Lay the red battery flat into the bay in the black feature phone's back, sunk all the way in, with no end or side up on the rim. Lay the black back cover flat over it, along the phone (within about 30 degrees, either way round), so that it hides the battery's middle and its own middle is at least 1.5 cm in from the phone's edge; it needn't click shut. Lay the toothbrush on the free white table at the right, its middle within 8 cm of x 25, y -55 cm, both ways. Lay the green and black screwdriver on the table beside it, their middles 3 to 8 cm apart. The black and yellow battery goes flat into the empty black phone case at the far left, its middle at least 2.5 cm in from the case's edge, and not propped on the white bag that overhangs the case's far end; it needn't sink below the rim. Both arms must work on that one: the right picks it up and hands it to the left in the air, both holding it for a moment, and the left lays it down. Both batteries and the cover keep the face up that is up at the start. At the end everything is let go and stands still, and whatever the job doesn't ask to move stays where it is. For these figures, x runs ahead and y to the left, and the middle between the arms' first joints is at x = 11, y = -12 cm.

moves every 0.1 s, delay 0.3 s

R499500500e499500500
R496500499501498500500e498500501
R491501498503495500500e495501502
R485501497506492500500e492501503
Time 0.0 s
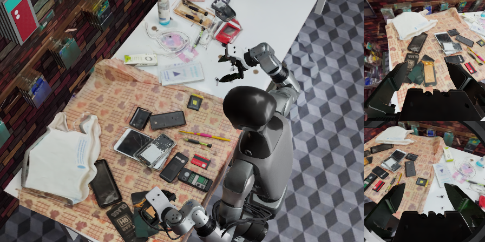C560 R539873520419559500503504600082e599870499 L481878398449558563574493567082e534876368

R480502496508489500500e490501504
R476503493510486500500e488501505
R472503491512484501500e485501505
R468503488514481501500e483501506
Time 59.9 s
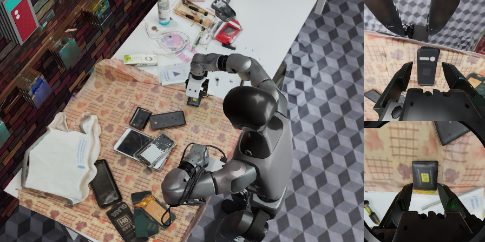C560 R520916520495599487406500535050e560852508 L526910432513599493467498406062e500847394

R501500497500524500490
R500499497500524500490
R501499498500524501490
R501499497499524501490
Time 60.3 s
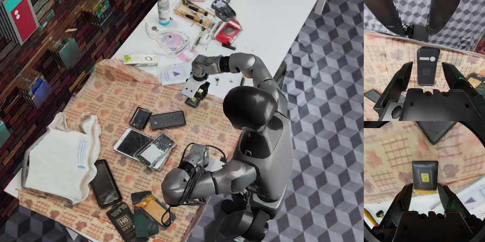C560 R519915519492599489420500560050e563850509 L526910432513599493467498406062e500847394

R501499497499524501490
R501499498500524500490
R501500498500524500490
R501501497500524500490
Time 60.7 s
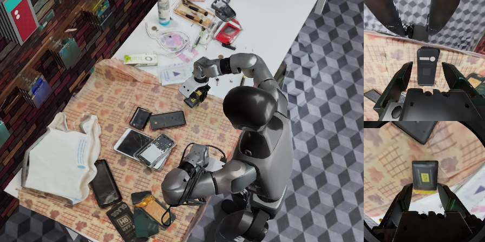C560 R520915519488599492440499580050e563850509 L526910432513599493467498406062e500847394

R501501496499523500490
R500501496499523501490
R500502497500523501490
R500504497500518501490
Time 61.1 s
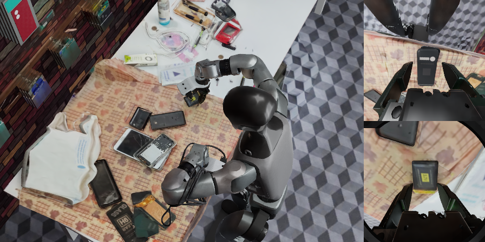C560 R520916518487599496465499594050e563852509 L526910432513599493467498406062e500847394

R500505498499512500490
R499505499500508500490
R499506500500508501490
R500504500500505501490
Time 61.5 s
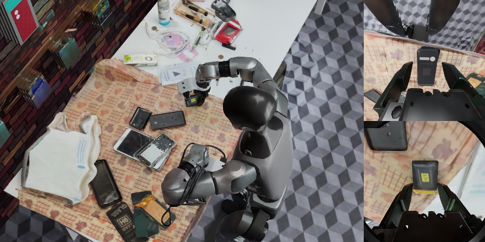C560 R521917517486599499485499599050e563854508 L526910432513599493467498406062e500847394

hold
hold
R499500499500500500514
R499500499500500500512
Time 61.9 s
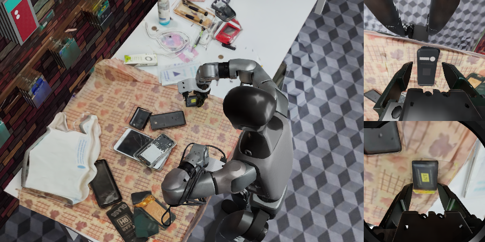C560 R521919518486599500492499600050e562856507 L526910432513599493467498406062e500847394

R500500499500500500509
hold
hold
hold
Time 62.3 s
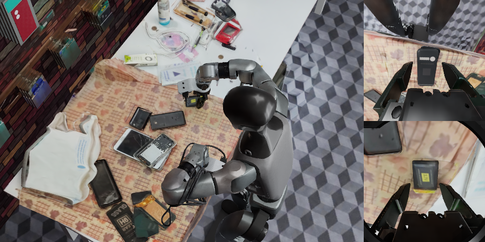C560 R521919518486599500492499600061e562856507 L526910432513599493467498406062e500847394

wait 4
R500493501
R500486501
R500485500499500508500
R499488498498499516500
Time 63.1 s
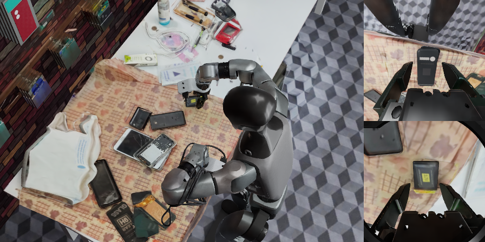C560 R521919517486599500492499600061e564856508 L526910432513599493467498406062e500847394

R497490497497498522500
R490487495497497526500
R488486496498497527500
R488485497498498527500
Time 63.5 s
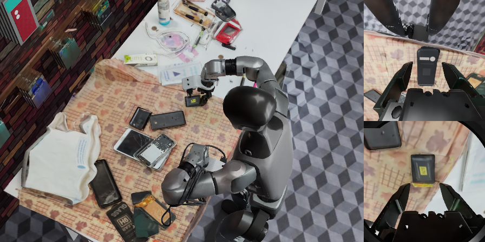C560 R524916518475597499493499600061e572855510 L526910432513599493467498406062e500847394

R488485498498498527500
R489485499498498527500
R489488500498498525500
R490491500499498522500
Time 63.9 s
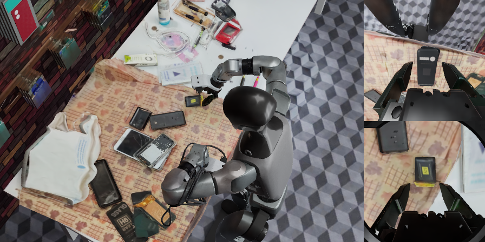C560 R525915518451587495492501600061e585856510 L526910432513599493467498406062e500847394

R492493501500498514500
R495495502501499507500
R497496502
R499499501
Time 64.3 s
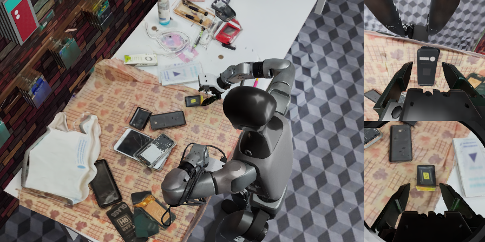C560 R523913517432573493491501600061e592857508 L526910432513599493467498406062e500847394

R499499501
hold
hold
hold
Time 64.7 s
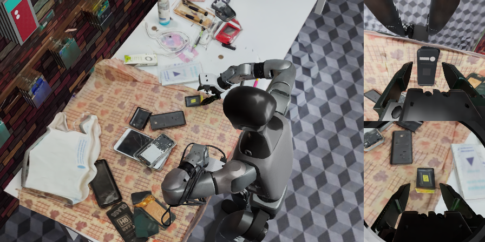C560 R522912517431572493490500599061e592857508 L526910432513599493467498406062e500847394

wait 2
R500503500
R499505501
R499507501
R499507501
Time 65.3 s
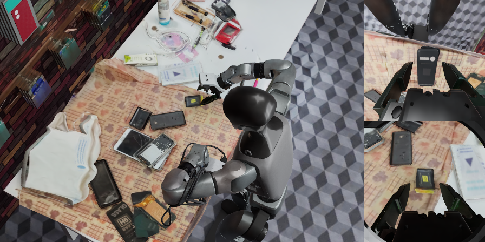C560 R522912517430571493490500600061e592857508 L526910432513599493467498406062e500847394

R499508500
R499507500
R499507500
R499507500
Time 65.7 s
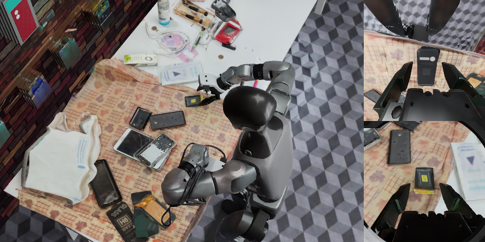C560 R522915518430571493491500600061e592859508 L526910432513599493467498406062e500847394

R499507499
R500507499
R500508499
R500507499
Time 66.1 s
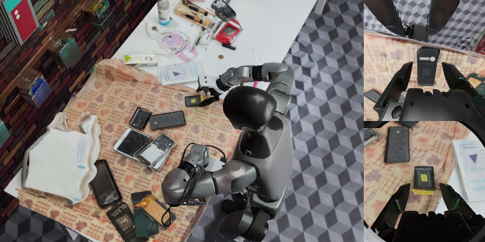C560 R522917518430571493491500600061e591861507 L526910432513599493467498406062e500847394

R501507499
R502507499
R503506498499499499477
R500500500500500500477
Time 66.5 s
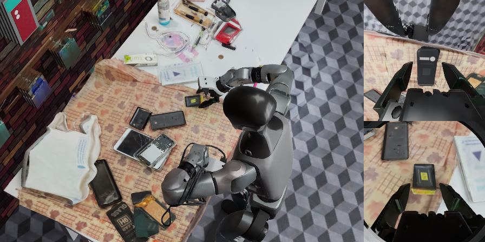C560 R522919518430571493491500600061e590862507 L526910432513599493467498406062e500847394

R500500500500500500486
R500500500500500500488
R500501499500500500488
R500491499500500500488 L497499502499496498500
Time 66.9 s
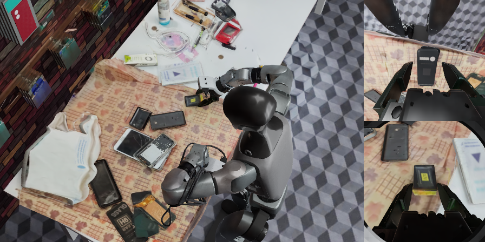C560 R521919518429570493490500600050e590862507 L526910432513599493467498406062e500847394

R500481499 L494497504498492496500
R498471493499497499490 L490495507498485493500
R494467487499494500490 L487494509498482491500
R491474480499490500490 L486493510499480490500
R488480475499487501490 L486493511499480490500
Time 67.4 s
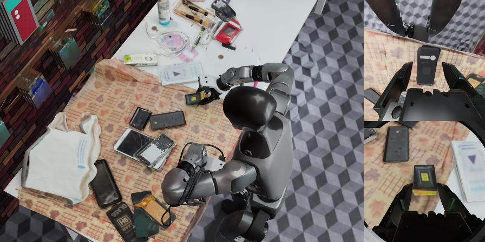C560 R521914519429570493489499599050e591859508 L524910433516598493474497403062e500847394

R488487472499485500490 L486493511500479489500
R491492473500484499490 L486493511500479489500
R493495473500484498490 L486493511501479489505
R492496473500485498490 L486492511502479489505
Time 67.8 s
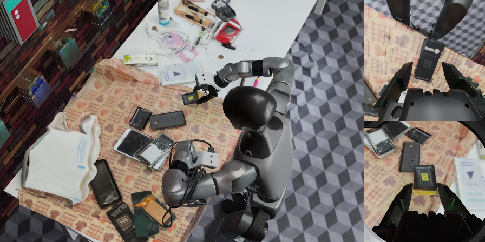C560 R517906511430569483476500597050e590855509 L519908436528596496497497400062e501846392

R492497472500485498490 L485492511503479489500
R492498473500485498490 L484491512503479490500
R493499473500485499490 L484491513504479490500
R492499473500484499490 L484491513504479490500
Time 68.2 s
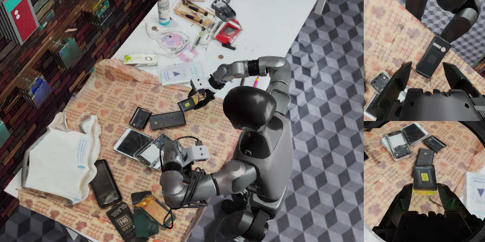C560 R514903503434569470459500591050e586855510 L514906439540592506520497402066e501847391

R492498473500484499490 L484491512505479490500
R492498474500484499490 L484491513506479491500
R493500476501485498490 L483491513507479491505
R492500475501485498490 L482490514507479492505
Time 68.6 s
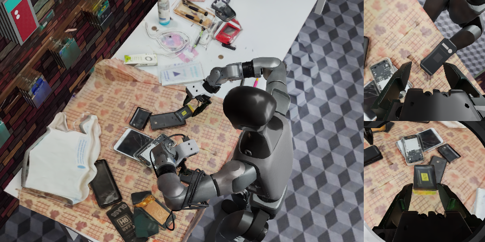C560 R510902493441569458442500582050e581856510 L510904442547586518542496409066e501848390

R492500475501486498490 L482490514507478492500
R492500476501486498490 L482490513508478492500
R492500476501485499490 L481490513508478493500
R492500477501485499490 L481490513509479494500
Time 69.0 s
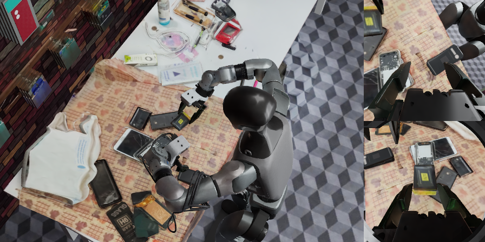C560 R507901484450570449429501570050e574858509 L505902446549580535562497421070e502849389

R495500484501490500490 L486491510506486496500
R496499486501492500490 L488492508506487496500
R496499487500492500490 L489493508506488497500
R494497485500491500490 L489493508506488497500
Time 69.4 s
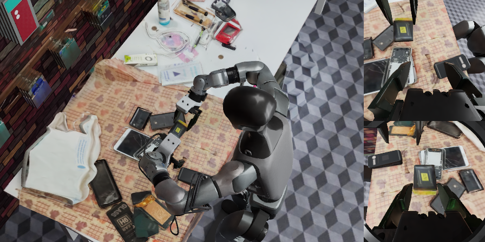C560 R505901477459570442419501558050e568859508 L500900449545573551577497437070e503850387

R495498488500492500490 L489493506505490498500
R496498490501494500490 L491494505504492498500
R496498492501495500490 L492495504504493499500
R496498492501495500490 L492495504503493499500
